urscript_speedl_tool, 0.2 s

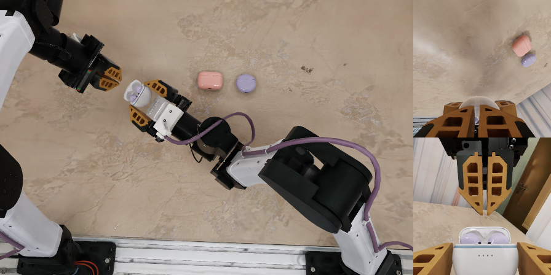R -127 661 306, -82 -12 56, 56 -37 74, 49. L -179 640 334, 56 83 -2, 57 -37 74, 0. Camera 802, 1 95 31, 100 -1 0

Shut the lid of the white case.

speedl(in_tool([0.000, 0.000, 0.000, 0.00, 0.00, 0.00]), a=5) # right
rq_move(139) # right
speedl(in_tool([0.015, -0.005, 0.082, -0.01, -0.01, -0.02]), a=5) # left
rq_move(255) # left
